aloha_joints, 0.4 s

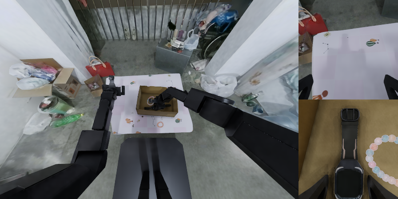R joints -43 10 73 -41 -6 53 13, 525 -29 25, -7 41 -91, 99 17 0, 54. L joints 7 -9 0 86 1 1 -36, 616 279 183, 84 10 -53, 3 -99 -14, 99. Torso joints 122. Base. Camera 218 25 688, 50 0 -87, 1 -100 0
[0.123, -0.163, -0.008, 1.498, 0.021, 0.020, -0.623, 0.99, -0.750, 0.170, 1.271, -0.723, -0.098, 0.917, 0.223, 0.54, 0.122, 0.000, 0.000, 0.000]

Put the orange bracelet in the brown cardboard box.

[0.123, -0.163, -0.008, 1.498, 0.021, 0.020, -0.623, 0.99, -0.690, 0.287, 1.064, -1.014, -0.429, 0.833, 0.726, 0.57, 0.122, 0.000, 0.000, 0.000]
